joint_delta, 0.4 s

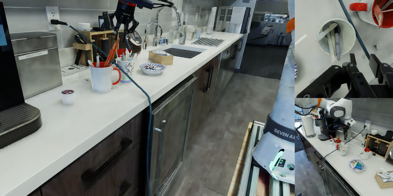R joints 4 17 -16 -94 18 117 18, 678 -68 204, 13 18 -98, 57 79 22, 30. Camera 95 642 331, 47 -78 -41, -85 -53 5

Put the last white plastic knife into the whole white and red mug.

R480410481356551573518501
